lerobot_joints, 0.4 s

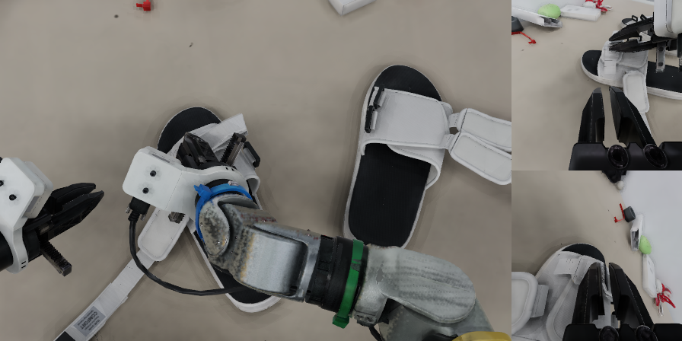R joints -77 -9 62 19 34 54 -21, 412 77 78, 85 30 -43, 53 -47 71, 9. L joints -57 81 -74 14 -80 -10 -38, 354 181 91, 60 -69 -40, -75 -66 1, 7. Camera 83 28 661, 45 -4 -89, -8 -100 0
{"right_j1.pos": -77.1, "right_j2.pos": -9.4, "right_j3.pos": 62.4, "right_j4.pos": 19.3, "right_j5.pos": 34.1, "right_j6.pos": 53.8, "right_j7.pos": -21.4, "right_grip.pos": 11, "left_j1.pos": -56.8, "left_j2.pos": 81.0, "left_j3.pos": -74.3, "left_j4.pos": 14.0, "left_j5.pos": -80.5, "left_j6.pos": -10.5, "left_j7.pos": -37.6, "left_grip.pos": 9}

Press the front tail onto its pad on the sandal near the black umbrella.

{"right_j1.pos": -75.6, "right_j2.pos": -12.2, "right_j3.pos": 58.9, "right_j4.pos": 5.8, "right_j5.pos": 38.0, "right_j6.pos": 64.0, "right_j7.pos": -28.2, "right_grip.pos": 15, "left_j1.pos": -56.8, "left_j2.pos": 81.0, "left_j3.pos": -74.3, "left_j4.pos": 14.0, "left_j5.pos": -80.5, "left_j6.pos": -10.5, "left_j7.pos": -37.6, "left_grip.pos": 9}
